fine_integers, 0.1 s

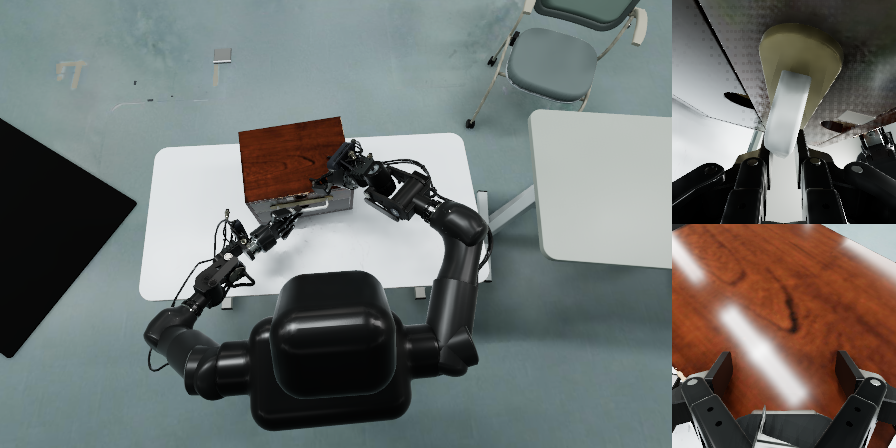R 532 -9 209, 51 57 -65, 74 -67 0, 87. L 427 71 146, 62 -78 -14, 26 3 97, 18. Camera 29 -26 1193, 31 -2 -95, -9 -100 -1
53226,-909,20894,-23520,-10481,-10927,8740,42723,7078,14563,15571,7425,3345,1819

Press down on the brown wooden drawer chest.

53220,-904,20895,-23516,-10472,-10924,8740,42725,7095,14446,15641,7451,3342,4384
